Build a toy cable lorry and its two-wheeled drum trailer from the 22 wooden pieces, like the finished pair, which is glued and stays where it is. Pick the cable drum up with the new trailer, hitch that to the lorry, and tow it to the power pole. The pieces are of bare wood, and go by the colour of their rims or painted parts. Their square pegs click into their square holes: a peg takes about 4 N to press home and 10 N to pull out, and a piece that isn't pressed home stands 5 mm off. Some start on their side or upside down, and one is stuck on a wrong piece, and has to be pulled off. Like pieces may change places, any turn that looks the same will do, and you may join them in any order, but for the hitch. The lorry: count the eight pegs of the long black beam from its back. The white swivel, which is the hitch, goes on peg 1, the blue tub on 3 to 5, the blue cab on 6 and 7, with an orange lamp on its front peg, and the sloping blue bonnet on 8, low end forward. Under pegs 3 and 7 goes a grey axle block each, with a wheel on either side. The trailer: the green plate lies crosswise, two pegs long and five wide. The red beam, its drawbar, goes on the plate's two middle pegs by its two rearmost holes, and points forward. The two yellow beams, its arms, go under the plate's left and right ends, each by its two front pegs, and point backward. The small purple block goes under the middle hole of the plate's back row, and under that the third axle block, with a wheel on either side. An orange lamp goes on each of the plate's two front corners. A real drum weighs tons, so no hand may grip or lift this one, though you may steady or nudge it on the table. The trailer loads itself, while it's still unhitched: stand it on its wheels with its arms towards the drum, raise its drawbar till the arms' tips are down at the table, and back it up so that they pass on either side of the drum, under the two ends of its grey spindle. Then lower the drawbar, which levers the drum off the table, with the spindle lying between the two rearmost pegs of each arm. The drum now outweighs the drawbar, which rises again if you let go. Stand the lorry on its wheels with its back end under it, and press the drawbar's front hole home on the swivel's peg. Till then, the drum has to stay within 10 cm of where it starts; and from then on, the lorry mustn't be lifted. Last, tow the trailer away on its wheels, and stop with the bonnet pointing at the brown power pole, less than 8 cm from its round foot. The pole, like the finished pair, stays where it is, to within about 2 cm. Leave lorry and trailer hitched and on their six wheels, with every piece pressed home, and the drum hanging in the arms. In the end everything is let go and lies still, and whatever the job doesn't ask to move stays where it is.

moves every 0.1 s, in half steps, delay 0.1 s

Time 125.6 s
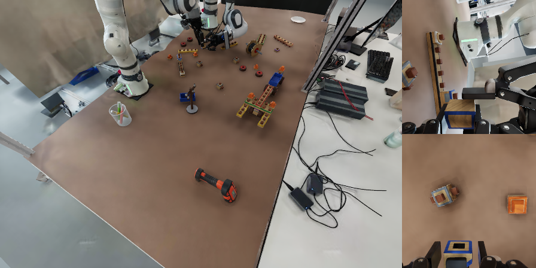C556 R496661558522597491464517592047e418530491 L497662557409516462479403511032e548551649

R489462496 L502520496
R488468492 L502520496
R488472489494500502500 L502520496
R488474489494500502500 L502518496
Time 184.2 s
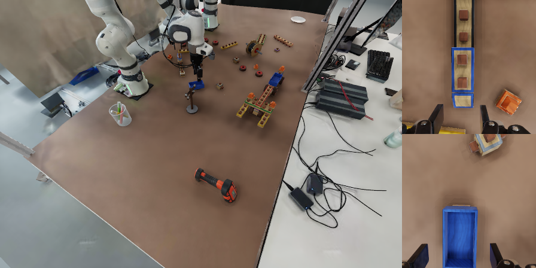C556 R490672476500600499530499404074e405524476 L452672566500600498402499481046e495541657

R484510493503510500500
R488510492502508499500
R491506492502506499500
R494506492
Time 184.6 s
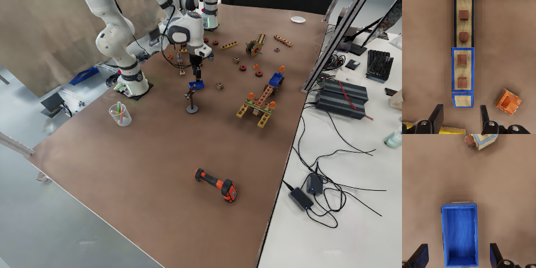C556 R488673476499600499525500403074e405524475 L452672566500600498402499481046e495541657

R495504494
R496504493
R496504493
R496504495
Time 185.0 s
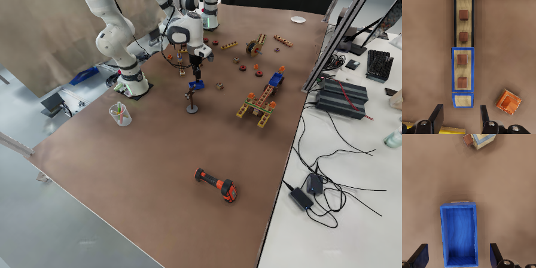C556 R488673475499600499524500403074e405524475 L452672566500600498402499481046e495541657

R496502498
hold
hold
hold
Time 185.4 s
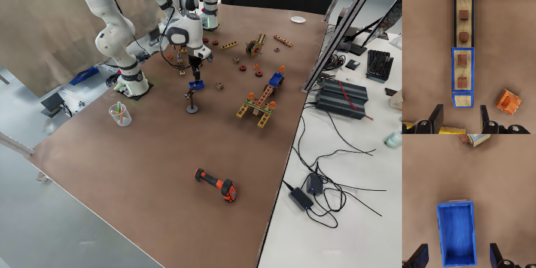C556 R487673475499600500522500402074e405524475 L452672566500600498402499481046e495541657

hold
hold
hold
hold
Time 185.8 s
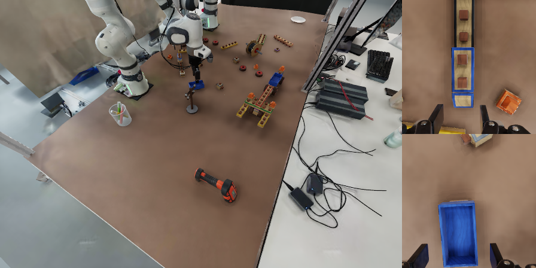C556 R487673475500600500523500403074e405524475 L452672566500600498402499481046e495541657

hold
hold
R503512503500498500500
R502524506500494500500
R502538509500494500500
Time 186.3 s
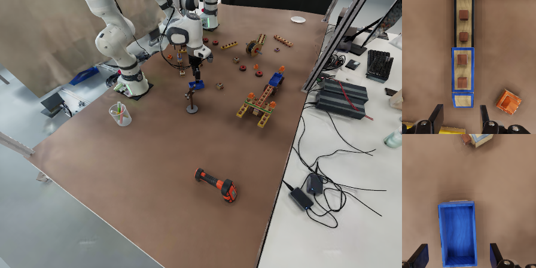C556 R488673475500600500524500403074e406524475 L452672566500600498402499481046e495541657

R502550509500494500500
R502552506
R501550502
R501538502
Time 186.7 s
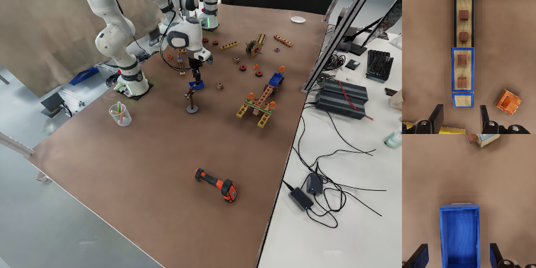C556 R488678476501600501526501404074e410525474 L452672566500600498402499481046e495541657

R502534499
R503528497
R505526496
R505526496
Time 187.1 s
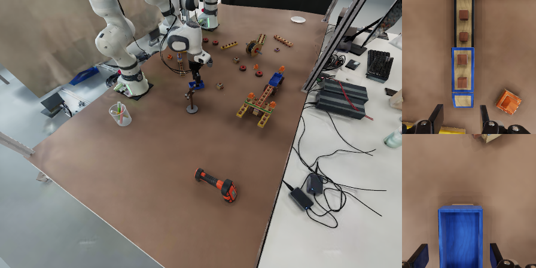C556 R487682476501600501528501404074e414527473 L452672566500600498402499481046e495541657

R505526496
R505526496
R505526496
R506520498
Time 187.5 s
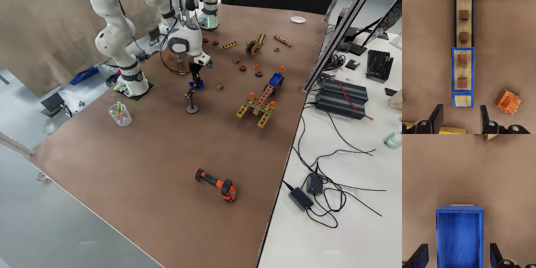C556 R487685476501600501529501404074e417527472 L452672566500600498402499481046e495541657

R506516498
R507512499
R509508498
R509508498
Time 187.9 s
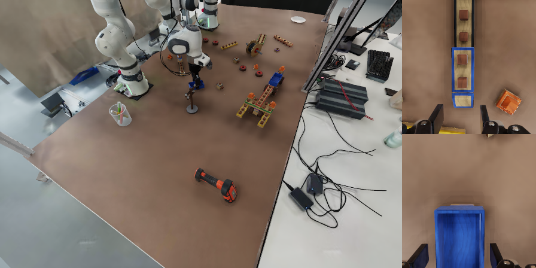C556 R487686476500600501528501404074e418528472 L452672566500600498402499481046e495541657

R509508498
R507508499
R506506501
R503504503
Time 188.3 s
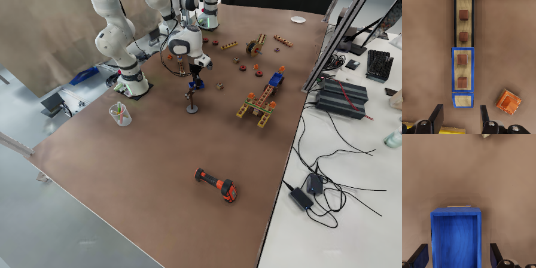C556 R488687476500600500527500404074e419528471 L452672566500600498402499481046e495541657

R501502504
R500500503
R500498503
hold
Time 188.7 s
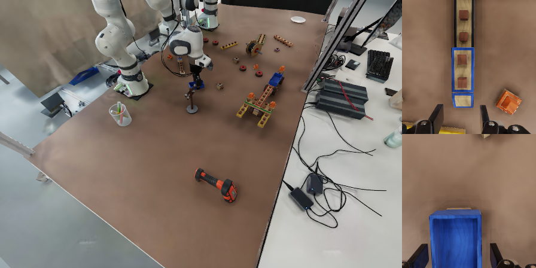C556 R488687476500600500526500404074e420529471 L452672566500600498402499481046e495541657

hold
hold
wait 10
R497498500500498500460
R497498500500498500460
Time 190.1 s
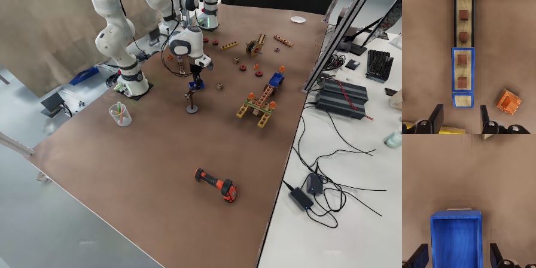C556 R488687476500600500527500404072e420529471 L452672566500600498402499481046e495541657

R497498500500498500460
R497500500500498500460
R496500501500498500460
R496500501500498500460
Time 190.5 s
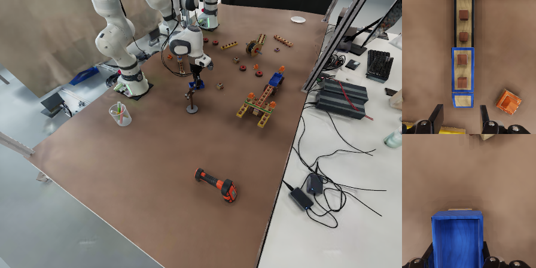C556 R488687476500600500527500404053e420529471 L452672566500600498402499481046e495541657

R496500501500498500460
hold
hold
hold
hold
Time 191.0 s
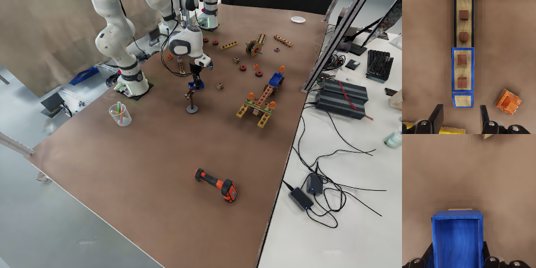C556 R488687476500600500527500404053e420529471 L452672566500600498402499481046e495541657

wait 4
R502482499 L507494512
R502466499 L513486525
R499438506501494502490 L523474546
R492416509500488503490 L531464562
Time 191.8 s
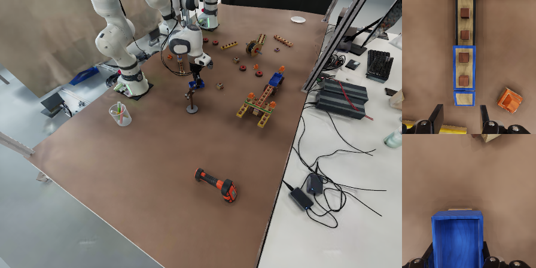C556 R489685477501600500528500404053e417528472 L452672568500600498402499481046e496540659

R491420508500488503490 L529464559
R487424516500482503490 L534458568
R482436525500476503490 L537456576500500500500
R479446534501472504490 L538454580
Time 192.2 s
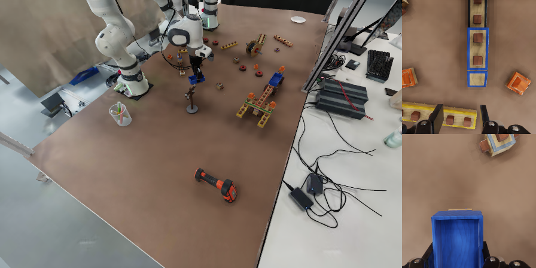C556 R489674478502600500536499407053e407525476 L456667575500600499402499481046e500534665

R474460547501466504490 L542452585
R473470559501460504490 L542450588
R475480552501468504490 L536458574500500500500
R472488560501464504490 L534460568
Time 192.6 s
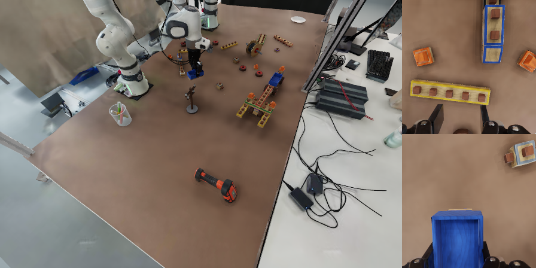C556 R487669485502600499552498415053e399523478 L461661586499600499402499481046e505529675

R470492567502460506490 L532462567
R466496575502454506490 L527466558
R463496580502450506490 L527470551503500497500
R460496580503448503490 L518478534
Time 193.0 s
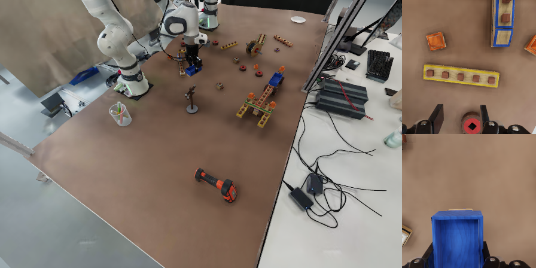C556 R483668494501600499570498428053e396523480 L465657594499600498402498481046e509525684

R457494580503448503490 L512486524
R455494577503448503490 L509492514
R455494577501448504490 L506494510
R452494574501448504490 L506496508
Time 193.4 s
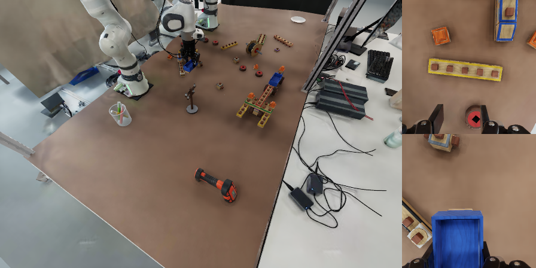C556 R478668506501600500587499450053e394523482 L466655597498600498402498481046e511524688

R451494572501450504490 L505494506
R448494572501450504490 L504494505
R446494569501450504490 L503494500
R443496569501448504490 L502494496
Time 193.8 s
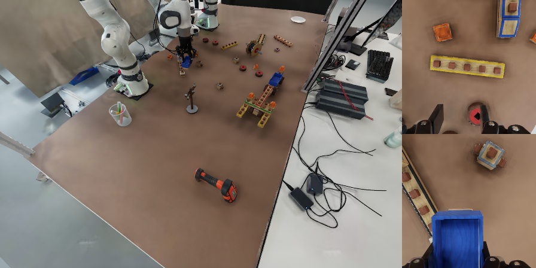C556 R470668518501600499598499478053e390523483 L467655599499600500402499481046e511524689

R441498567501448504490 L501496494
R445506562501452504490 L499498493
R450514555503456503490 L499500496
R464512538503470503490 L499502496
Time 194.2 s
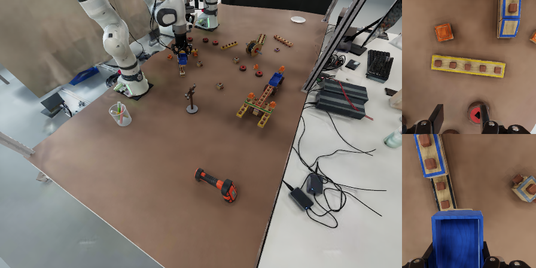C556 R462669527501600499600499504053e388523483 L467654598500600500402500481046e512524689

R476520533503478503490 L500504497
R485524528503484500490 L500504497
R490528529504488502490 L500504497
R492530528504490502490 L499504498
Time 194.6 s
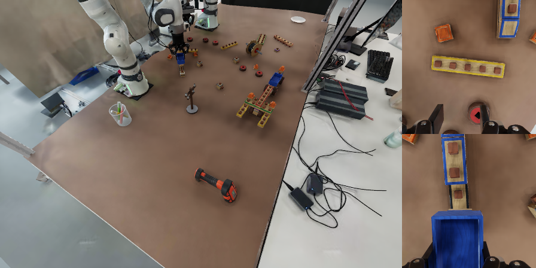C556 R459671529501600499599499514053e388523484 L467654598500600500402500481046e512524689

R495528525503492503490 L499504498
R496526524 L499504498
R499524524 L499504498
R502524524
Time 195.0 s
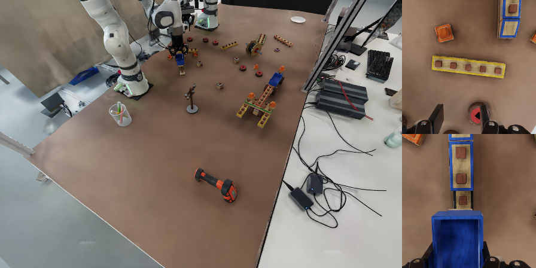C556 R457674531500600499598500518053e391523485 L467654598500600500402500481046e511524689

R503524526
R504520523
R505514522
R508510519501506502490
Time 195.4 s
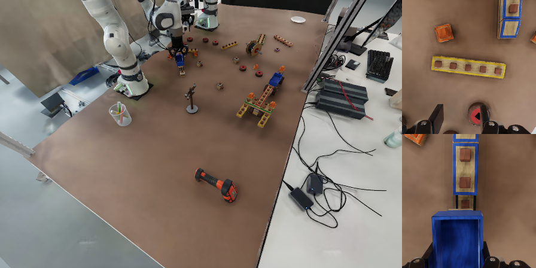C556 R457676532500600499598500521053e394524485 L467655598500600500402500481046e511524688

R510506518501506502490
R510506518501506502490
R510506518501506502490
R508506516
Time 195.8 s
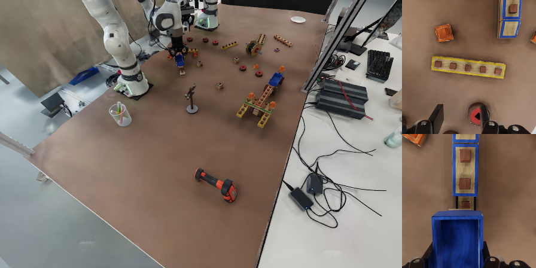C556 R457676533500600499598500520053e395524486 L467655598500600500402500481046e511524688

R507506512
R505504506
hold
hold
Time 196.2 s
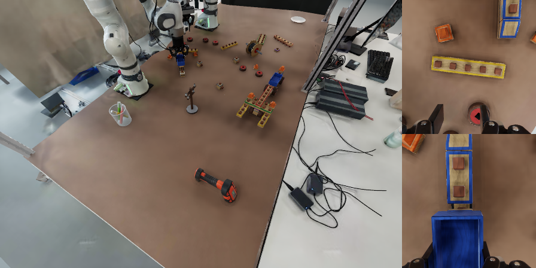C556 R458677535499600500598501518053e398524486 L467655598500600500402500481046e511524688

R499498496
R499496496
R499496496
R499496496
R499496496
R499496496
R499496496
R499496496
R499498496
R496498495
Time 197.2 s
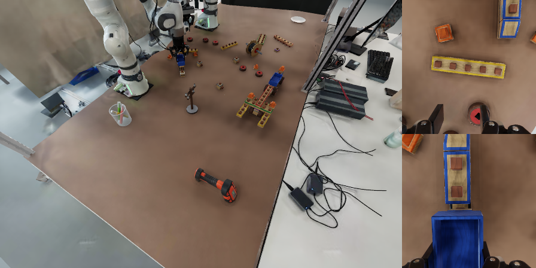C556 R458677535499600500598501518053e398524486 L467655598500600500402500481046e511524688

R496500495
R496500495
R496500498
R497500500
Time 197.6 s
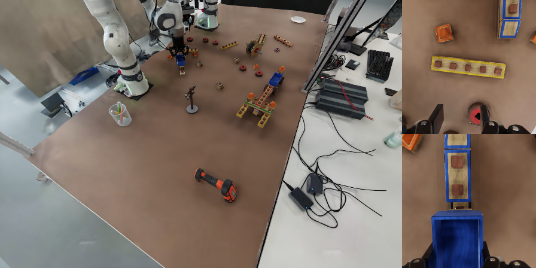C556 R458677534500600500598500518053e398524486 L467655598500600500402500481046e511524688

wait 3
R498504507
R496506511499502498490
R496506511
R497508515
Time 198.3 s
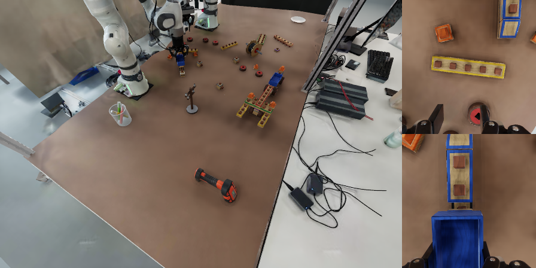C556 R457677535500600499598500519053e397524486 L467655598500600500402500481046e511524688

R498510517
R502510514
R503512513
R505512512
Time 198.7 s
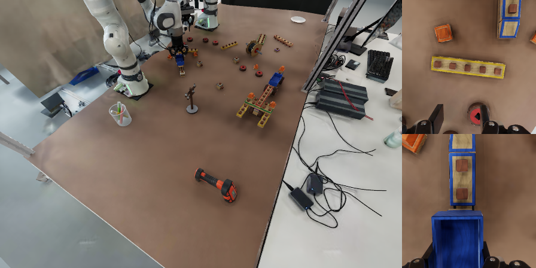C556 R457677535501600499598500519053e397524487 L467655598500600500402500481046e511524688

R505514512
R505514512
R505514512
R505514512
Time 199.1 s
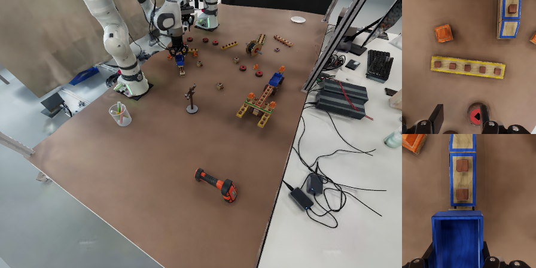C556 R456677535501600498598500519053e398524487 L467655598500600500402500481046e511524688

R506512510
R506512510
R506512510
R505512509
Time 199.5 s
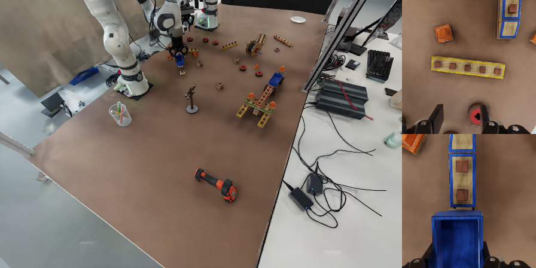C556 R456678536501600499598499518053e399524487 L467655598500600500402500481046e511524688

R506510508
R505506506
R504502505
hold
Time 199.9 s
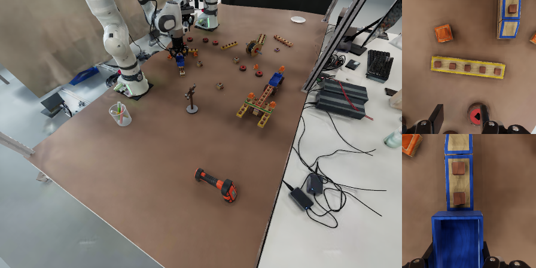C556 R457680537500600499599500517053e401525487 L467655598500600500402500481046e511524688

R500500500
R500498500
hold
hold
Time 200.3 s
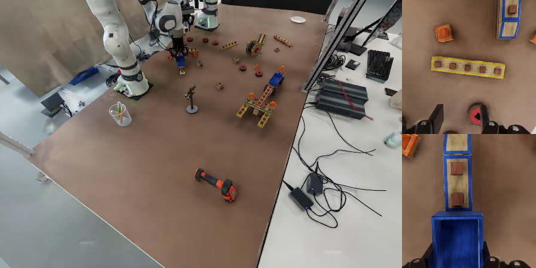C556 R457680537500600499599500517053e402525488 L467655598500600500402500481046e511524688

hold
hold
R498498501
hold
hold
R498500501
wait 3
R500502500
hold
hold
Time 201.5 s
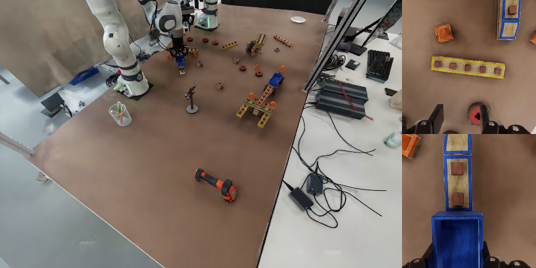C556 R457680537501600499599500517053e402525488 L467655598500600500402500481046e511524688

hold
R500504500
R500504500
R500504500
R500506500
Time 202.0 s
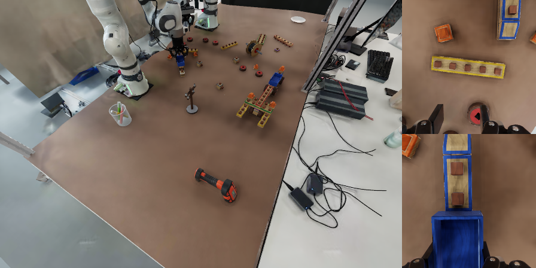C556 R457680537501600499598499517053e402525488 L467655598500600500402500481046e511524688

R500506500
R500506500
R502506499
R502504499
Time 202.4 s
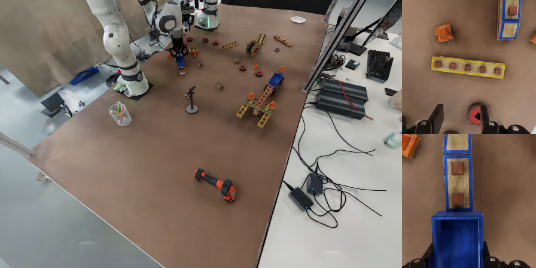C556 R457680537501600499598500517053e403525488 L467655598500600500402500481046e511524688

R503504497
R503504497
R503504497
hold
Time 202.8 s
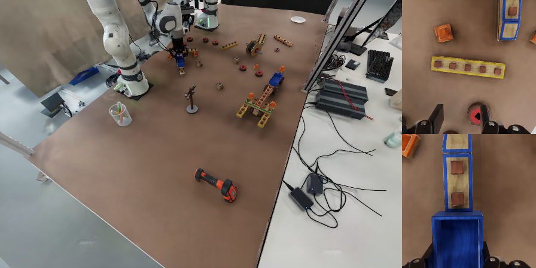C556 R457681537500600499598500517053e404525488 L467655598500600500402500481046e511524688

hold
hold
hold
hold
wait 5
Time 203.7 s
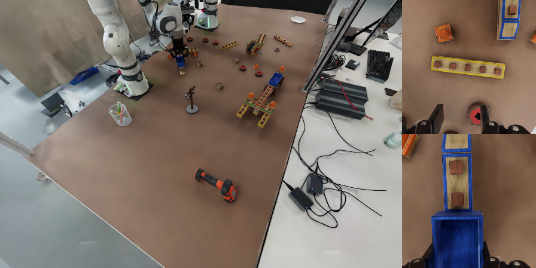C556 R457681537501600499599500517053e404525488 L467655598500600500402500481046e511524688

hold
R500502500
R500504500
R498506501
R498506501
R498508501
R496512498500500503490
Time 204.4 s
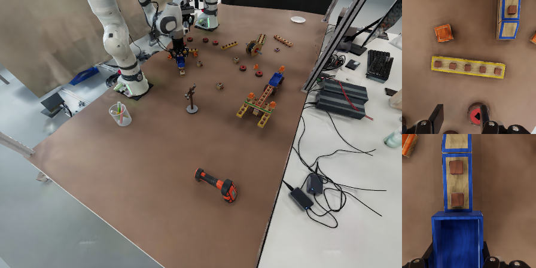C556 R457682537501600499598499517053e405525488 L467655598500600500402500481046e511524688

R493516498
R490522498
R486526496499500506490
R485530494501500507490
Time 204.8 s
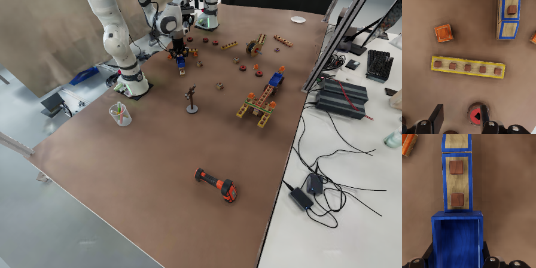C556 R457682537501600498598499518053e405526488 L467655598500600500402500481046e511524688

R482534494501500507490
R480538491501500510490
R477540491501500510490
R474542491501500510490
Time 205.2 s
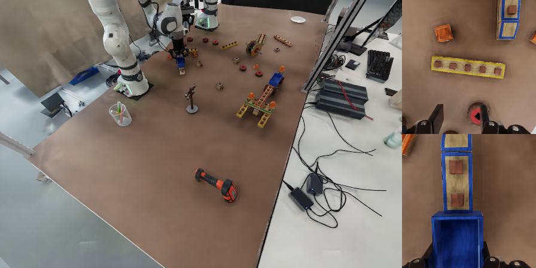C556 R457683537500600498598500517053e406526488 L467655598500600500402500481046e511524688

R471542490501500510490
R471542490501500510490
R471542490501500510490
R471542490501500510490
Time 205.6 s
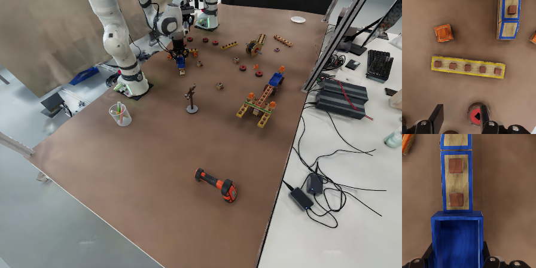C556 R457683537501600498598500518053e407526488 L467655598500600500402500481046e511524688

R471542490502500512490
R475534492502500509490
R481526495502500509490
R485518497502500506490
R489510499504500505490
R491504502504500502490
R495498504
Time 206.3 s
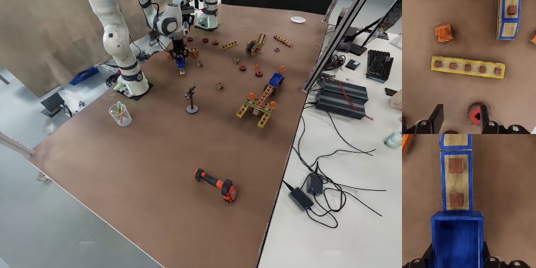C556 R457683537501600498598500517053e407526488 L467655598500600500402500481046e511524688

R495494504
R495490504
R495488504
R494484502
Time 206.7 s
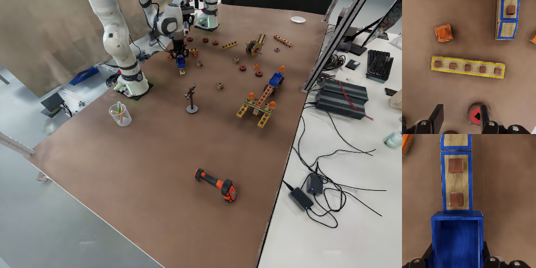C556 R458683537500600499599500516053e407526488 L467655598500600500402500481046e511524688

R494484502
R494486502
R494486499
R494486499
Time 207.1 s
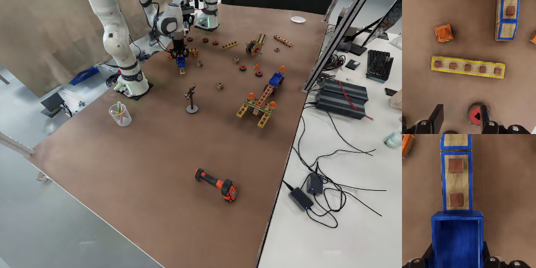C556 R458683537500600499599500516053e407526488 L467655598500600500402500481046e511524688

R494488499
R494488499
R495488497
R495492494
R495494491
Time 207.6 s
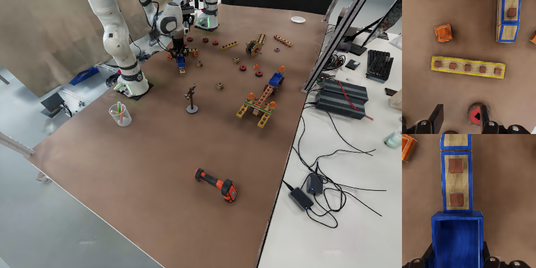C556 R458682538500600500598500517053e405526488 L467655598500600500402500481046e511524688

R495498491
R496502493
R499502496
hold
